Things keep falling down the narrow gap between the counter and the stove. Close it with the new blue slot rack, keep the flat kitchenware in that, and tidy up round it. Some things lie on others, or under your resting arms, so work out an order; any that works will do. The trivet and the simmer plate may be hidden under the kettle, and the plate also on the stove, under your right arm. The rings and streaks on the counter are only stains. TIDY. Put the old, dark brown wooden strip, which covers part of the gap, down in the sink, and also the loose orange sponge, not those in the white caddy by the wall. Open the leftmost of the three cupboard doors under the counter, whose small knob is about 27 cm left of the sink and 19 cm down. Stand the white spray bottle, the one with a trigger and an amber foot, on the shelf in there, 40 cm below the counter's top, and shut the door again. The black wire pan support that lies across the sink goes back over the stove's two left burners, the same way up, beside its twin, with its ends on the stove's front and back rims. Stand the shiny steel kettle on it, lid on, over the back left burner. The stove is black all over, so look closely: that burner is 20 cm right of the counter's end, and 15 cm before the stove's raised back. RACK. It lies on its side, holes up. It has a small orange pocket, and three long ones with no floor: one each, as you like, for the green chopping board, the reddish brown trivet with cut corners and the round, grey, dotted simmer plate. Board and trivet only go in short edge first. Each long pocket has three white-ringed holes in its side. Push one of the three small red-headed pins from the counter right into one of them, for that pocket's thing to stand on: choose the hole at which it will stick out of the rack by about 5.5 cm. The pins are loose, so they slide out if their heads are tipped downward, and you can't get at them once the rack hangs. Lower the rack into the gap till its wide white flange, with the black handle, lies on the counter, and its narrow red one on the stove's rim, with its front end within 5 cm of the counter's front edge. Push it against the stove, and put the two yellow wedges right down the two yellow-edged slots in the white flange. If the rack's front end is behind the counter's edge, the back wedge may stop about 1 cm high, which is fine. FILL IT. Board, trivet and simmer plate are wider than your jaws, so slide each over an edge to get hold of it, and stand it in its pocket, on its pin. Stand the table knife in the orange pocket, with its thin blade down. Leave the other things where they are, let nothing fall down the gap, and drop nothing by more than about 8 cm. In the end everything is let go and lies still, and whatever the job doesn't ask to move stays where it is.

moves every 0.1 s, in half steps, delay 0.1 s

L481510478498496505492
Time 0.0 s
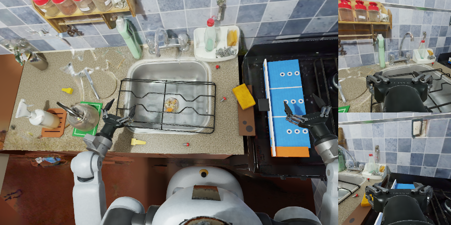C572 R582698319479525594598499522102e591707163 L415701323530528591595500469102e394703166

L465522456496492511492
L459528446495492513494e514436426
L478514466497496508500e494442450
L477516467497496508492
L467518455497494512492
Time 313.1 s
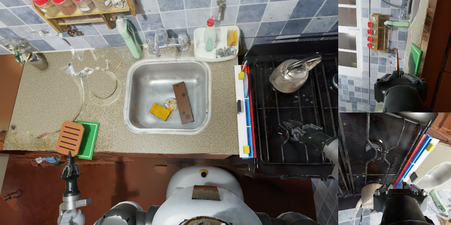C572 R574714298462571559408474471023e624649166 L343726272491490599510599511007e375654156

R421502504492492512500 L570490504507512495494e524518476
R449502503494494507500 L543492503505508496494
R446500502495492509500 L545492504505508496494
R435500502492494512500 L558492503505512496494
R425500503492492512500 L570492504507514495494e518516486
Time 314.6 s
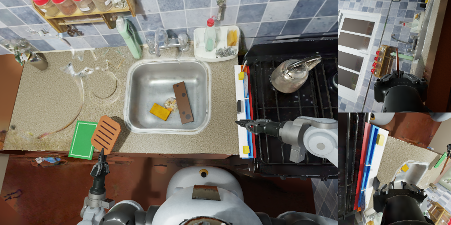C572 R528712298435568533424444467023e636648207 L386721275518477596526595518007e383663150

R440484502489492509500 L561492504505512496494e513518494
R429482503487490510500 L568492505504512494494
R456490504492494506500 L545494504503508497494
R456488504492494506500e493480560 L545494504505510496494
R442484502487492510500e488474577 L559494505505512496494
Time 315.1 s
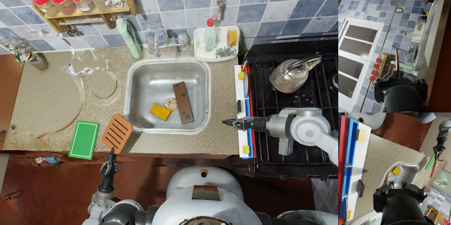C572 R514709298428565522431434470023e635647223 L400719276526472592531593519007e384667150

R430482500486488508500 L570492506506514493494
R458490503491492504500 L545494504505510496494
R458488503492494506500 L545492504505510496494e506516499
R441480500487492510500 L561492504505512496494e507520501
R429480498484488509500 L570490504504512494494
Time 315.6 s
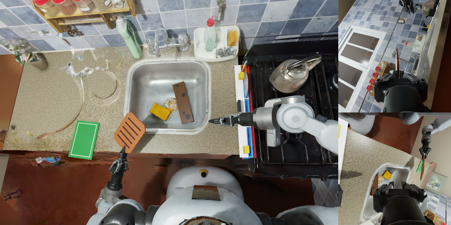C572 R499704297421561509439425473023e631642240 L415718277535467588537591519007e384671152

R455488502489492505500 L545494502503508497494
R455488502492494506500e473476553 L545492502503510497494
R440482498486492508500e465472564 L560492502505512496494
R436482498485490506500 L567490503506514493494
R457488501491494504500 L545492502502508495494
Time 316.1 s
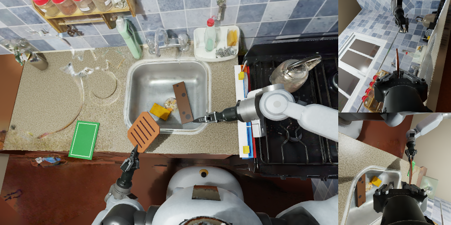C572 R484700296417556495446419478023e624638255 L430716277542463583542589518007e384676153

R465488500493494505500 L536494502501508497494
R464486498492494506500 L538494501504508498494
R467488499491496504500 L536494502503506497494
R473490499493496503500e477482528 L529496501501504497494
R478494499495496502500e479482522 L522496499502504499494
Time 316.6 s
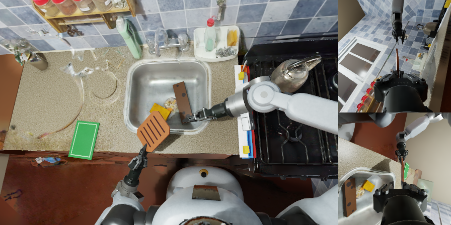C572 R476696295415552488451415482023e618636264 L438714278546460579545587517007e384679155

R483496501 L516496502
R486496502498498501500 L516498502501504497494
R485496500496498502500 L515498500e490502511
R485494500497498503500 L515498500e490500511
R486494497497496503500 L513496501502504499494
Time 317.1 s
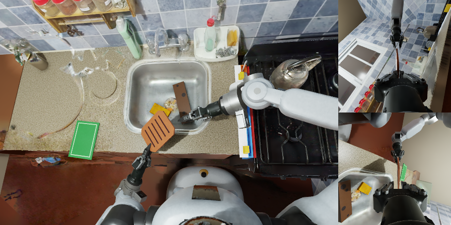C572 R472695295415550485452414484023e615634268 L442714278548459578546587517007e384681156

R491496500e489486509 L509498500
R495498502e492484506
hold
hold
hold
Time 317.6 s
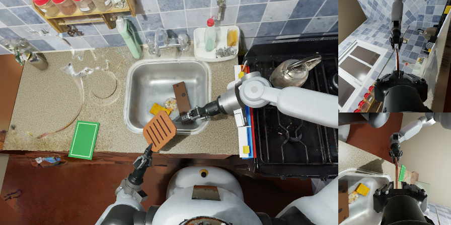C572 R470695296414549484453413484023e612633270 L443713278549459577547587517007e383681157

hold
R481512497
R467520495
R474520490
R478516494
R479514496
R479514492
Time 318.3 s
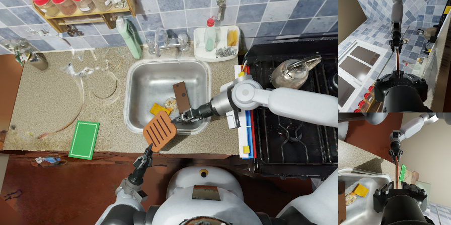C572 R464699295414549484453413484023e609633274 L443713278549459577547587517007e383681157

R482512495e484494514
R488508497e489490509
R491508500
R491506500
R488508497
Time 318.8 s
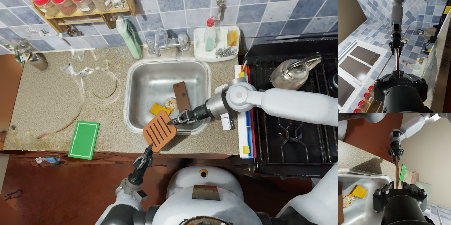C572 R461701294414549484453413484023e605633277 L443713278549459577547587517007e383681157

R488510497
R491508495
R497504497500500500477
R499502498500500500477
R499502498500500500487
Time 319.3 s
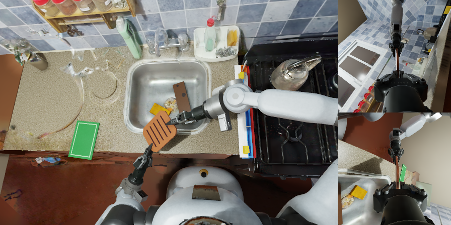C572 R459702294414549484453413484006e604634278 L443713278549458577547587517007e383681157

R499500498500500500494
R499500498500500500494
R499500498500500500494
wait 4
L502498499500500500516
L502498499500500500516
L500500500500500500513
L500504500498498501505
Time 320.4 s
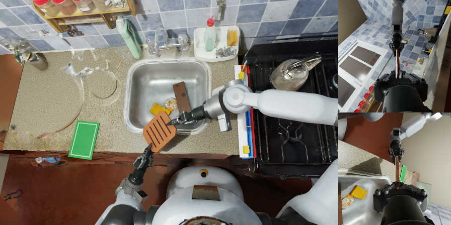C572 R459702293414549484453413484006e604634278 L443713278549458577547586517021e383681157

L500502500
hold
hold
L490508487
L482514475
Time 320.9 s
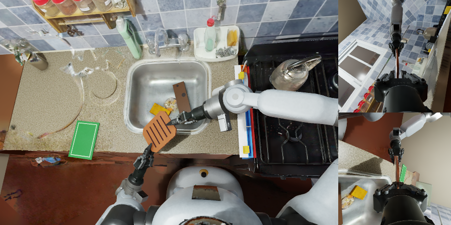C572 R459702293414549484453413484006e604634278 L443713277548458577547586517022e383680157

L482520473
L487514480
L490512482
L492510486
L493508488
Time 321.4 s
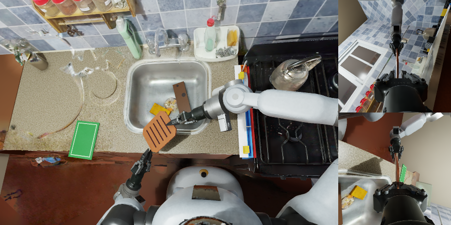C572 R459702293414549484453413484006e604634278 L439717272548459577547587517022e383679156

L493508488
L493508488
L494508487
L497504493
L498502496
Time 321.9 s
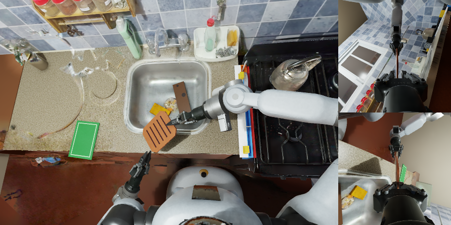C572 R459702293414549484453413484006e604633277 L438718269548459577547587517022e383678156

hold
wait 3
R527492508504506489494
R556482517510510478494
R552478514512508482494
R553484512510508483494
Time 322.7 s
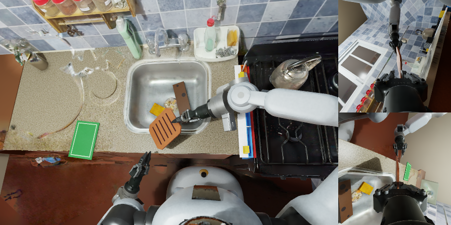C572 R467699297419559491444419482006e608627273 L438718269548459577547587517022e383678155

R566490510508510479494
R560486513509508481494
R560486513509508481494
R567488512508510479494
R560488513509510481494
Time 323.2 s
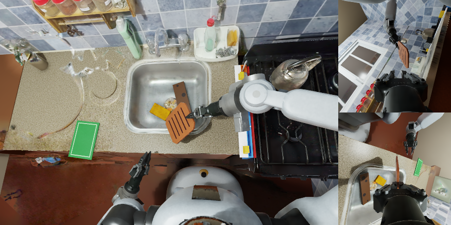C572 R483696300432573502428433482006e613618263 L438718269548459577547587517022e383678155

R559488511509510481494
R567486512510510478494
R562486512509508481494
R562486512509510481494
R568488511508510479494
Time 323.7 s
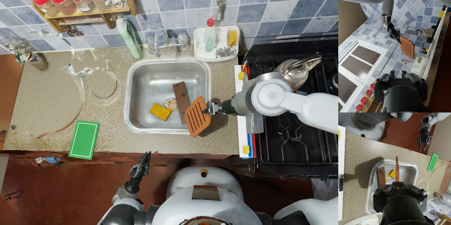C572 R499693304447584514415449484006e617611253 L438718269548459577547587517022e383678155

R561486510509510481494
R562488512509510481494
R568488511509510481494
R564488511507510482494
R563492509509510481494
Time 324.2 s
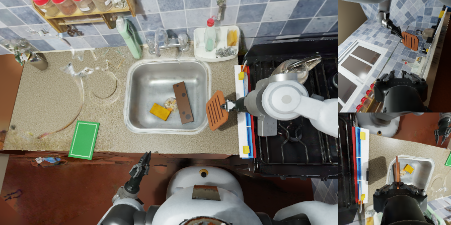C572 R516689307465590524406466489006e619607245 L438718269548459577547587517022e383678155

R568496511510510478494
R563498509506510480494
R564506511506510480494
R568514511508510479494
R564516507506510480494
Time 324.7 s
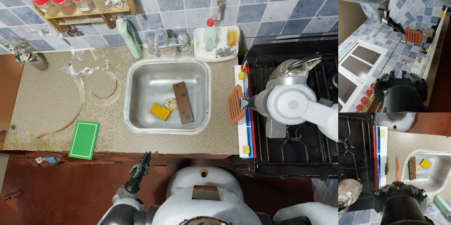C572 R533689311485593534401486496006e620605241 L438718269548459577547587517022e383678155

R554528503504508483494
R545536502503506486494
R538538497499506487494
R531532495498504490494
R520522496499502494494
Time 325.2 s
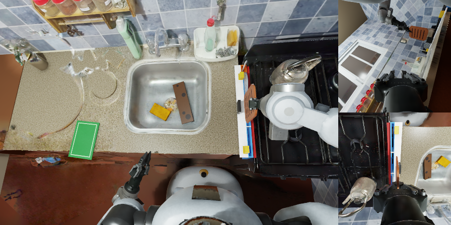C572 R544695313498593537400498502006e620606241 L438718269548459577547587517022e383678155

R511522495
R505522498
R503524497e498498505
R503520497
R505518496
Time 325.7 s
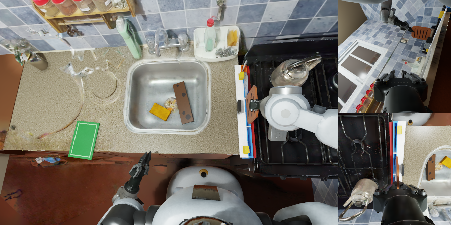C572 R545700313499593537400499502006e620606242 L438718269548459577547587517022e383678155

R503518497
R504520494499500498494
R502516495
R500510496
R500506496
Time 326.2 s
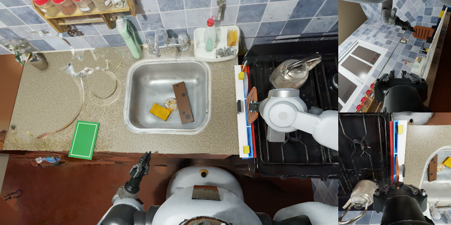C572 R546703312500593537400499502006e620607243 L438718269548459577547587517022e383678155

R501504497
R501504497
R501502497
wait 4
R502510504499500498505
R502516505
R501516506
R500512504
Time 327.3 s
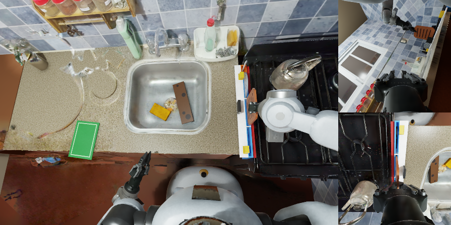C572 R546705313501593537400500502007e619607244 L438718269548459577547587517022e383678155

R499514503
R501510502
R500510500
R498512501
R499512498
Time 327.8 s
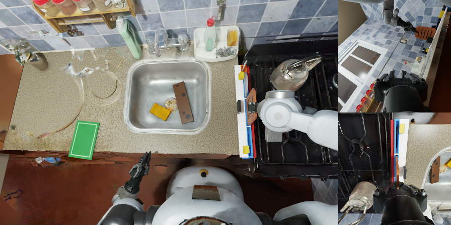C572 R546708313501593537400500502007e619608246 L438718269548459577547587517022e383677155

R499506498
hold
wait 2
R498506501 L474510492499496503500
R498510501 L446520482496492506500
R500512500 L437528480492490508500
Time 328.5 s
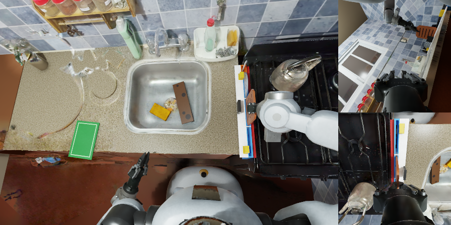C572 R546710313501593537400500502007e619608246 L433719267547460579545588517022e383676155

R502512499 L434524485492488508500
R501512497 L433522488493488510500
R499512498 L431522487493486510500e513482481
R499508498 L453514492496490506500e518492481
R500512500 L453514492494490507500
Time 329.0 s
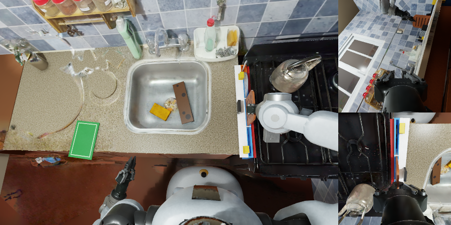C572 R546712313501593537400500502007e619609248 L417725264541468585537591516022e383670152

R501518502 L439516490493488510500
R500524500 L428520486491486510500
R500516500 L452512490496490506500
R500518500 L454512490496492506500e516496486
R501524502 L439516490495488509500e517494484
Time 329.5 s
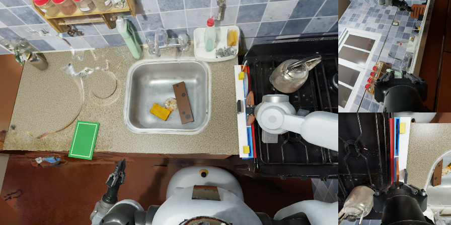C572 R546716314501593537400500502007e618610250 L403728262536475590530594515022e384666150

R502532499 L428520486491486510500
R502522499 L452514490494490507500
R500520500 L452512490494490507500
R499524503 L439514490493488510500
R503530501 L428518486491486510500
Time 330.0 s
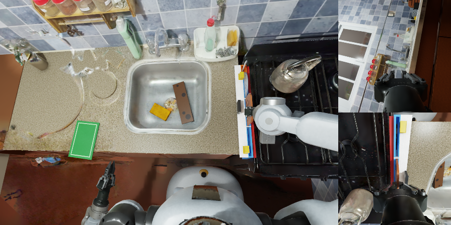C572 R546723313501593537400500502007e617612253 L388731259528482594521597512022e386665148

R502520499 L452512490496490506500e513502490
R503518501 L452512490496490506500e513504490
R502520504 L438514492493488510500
R501524502 L426516491491486510500
R501516502 L453512492494492507500
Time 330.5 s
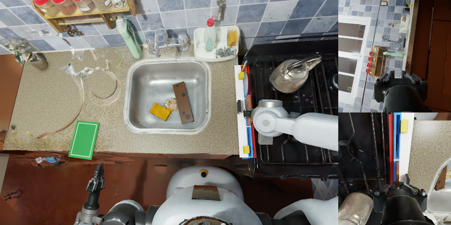C572 R546729313501593537400500502007e617614256 L372735257519490598513599508022e387664147

R503512501 L453510497496492506500
R501512502 L436512500495488509500
R501512502 L430514500493486510500
R501508502 L452510499494490507500
R502504504500500500518 L462508503496492506500
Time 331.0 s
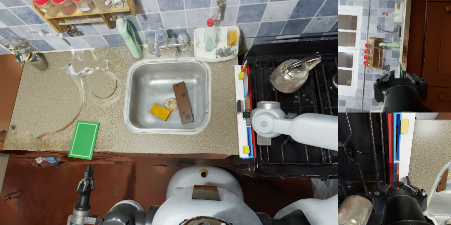C572 R546731313501593536400500502007e616615257 L359737256511495599507600505022e386663147

R502502504500500500518 L461508506496492506500
R503500501500502500513 L464506507496494506500
L472504506498494505500
L476504506498494505500
L480504504
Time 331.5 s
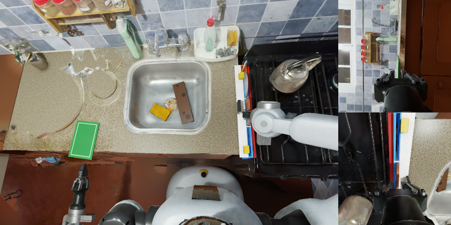C572 R546731313501593537400500502023e616616257 L352739258506498600502600502022e386664148

L484502503499496503500
L485502505
L485502505499496503500
L484504503
L490502502
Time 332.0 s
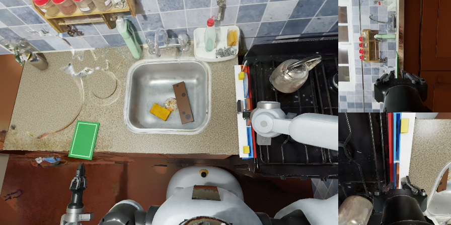C572 R546731313501593536400500503023e616616257 L348740258503500600500600500022e385664148

L495500502
hold
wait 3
L502500523
L500500546
L505496550
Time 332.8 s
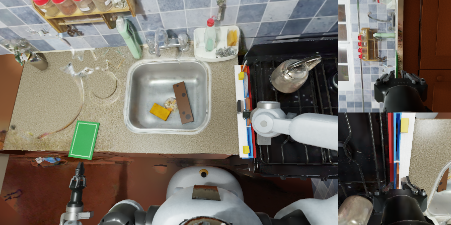C572 R546731313501593537400500503023e616616257 L347740263503500600500600500022e385665149

L504496540
L503498527
L502498523
L501500513500500500479
L501498506500500500479
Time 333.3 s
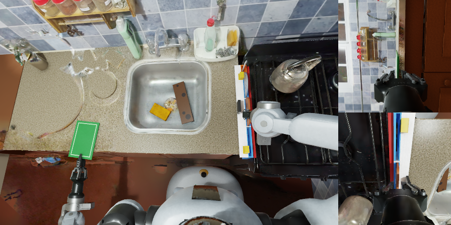C572 R546731313501593537400500503023e616616257 L347740270503500600500600500014e383667151

L501500502500500500487
L500498500500500500495
L500498500500500500495
L500498500501500502495
L501482502
L501464502
L500456500
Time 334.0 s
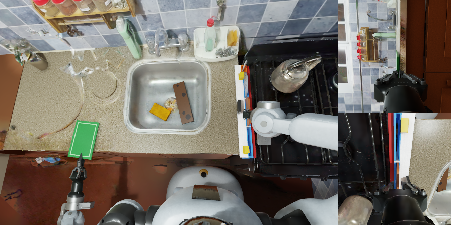C572 R546731313501593537400500503023e616616257 L347737270503500600499600500006e383665151

L501456497
L504474498
L504492498
hold
hold
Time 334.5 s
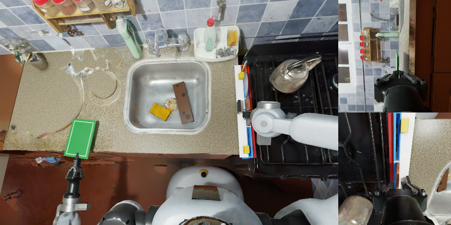C572 R546731313501593537400500503023e617615256 L347731270503499600499600501006e383661149

hold
R499480492 L529496501503506501495
R497460484501498502500 L561490504506512504495
R492448482 L573488507509516505495
R494464487 L546490506507510501495
R483476496499492507500 L545490509507510501495
R474480496497488512500 L563486509509516505495
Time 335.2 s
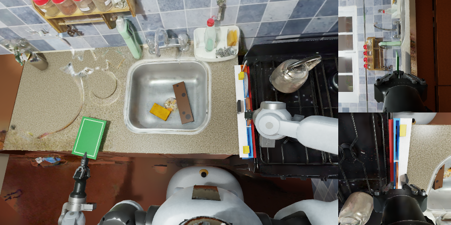C572 R545723310498593536400498500023e619613251 L361729271514494599497600506006e384661149

R474476500497488514500 L573484512511518504495
R484482503498492510500 L545488509508510503495
R480486504498490510500 L547488508506512504495
R471488504496486515500 L562484508509516505495
R469486505496486517500 L573482512511518504495
